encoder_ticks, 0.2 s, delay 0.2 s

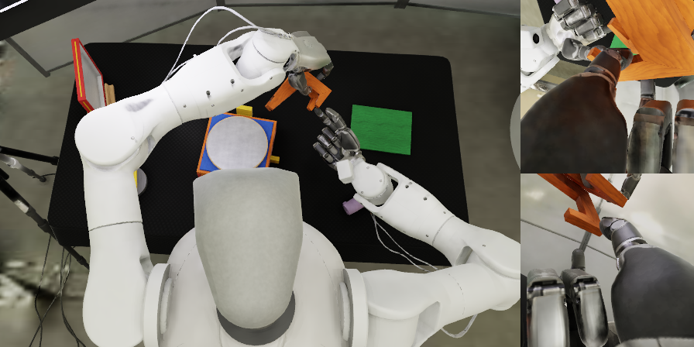R joints 46 -66 13 108 41 5 12, 472 -149 232, 56 58 60, -40 -45 80, 36, tips -44 -74 200, -42 -120 200, -22 -79 98, -2 -81 91, 17 -86 81. L joints 103 -13 -4 73 -83 30 -3, 511 -119 303, -3 -14 -99, 81 -58 6, 25, tips -42 80 194, -42 114 195, -24 80 97, -4 80 92, 15 86 82. Camera -12 -11 1218, 31 1 -95, 3 -100 0
2572,1294,2199,3275,2514,2102,2181,36,-44,-74,200,-42,-120,200,-22,-79,98,-2,-81,91,17,-86,81,3223,1899,1997,2873,1109,2392,2010,25,-42,80,194,-42,114,195,-24,80,97,-4,80,92,15,86,82

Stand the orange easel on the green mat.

2608,1344,2216,3252,2536,2062,2156,34,-44,-74,200,-42,-120,200,-22,-79,98,-2,-81,91,17,-86,81,3223,1899,1998,2873,1108,2392,2010,0,-42,80,194,-42,114,195,-24,80,97,-4,80,92,15,86,82
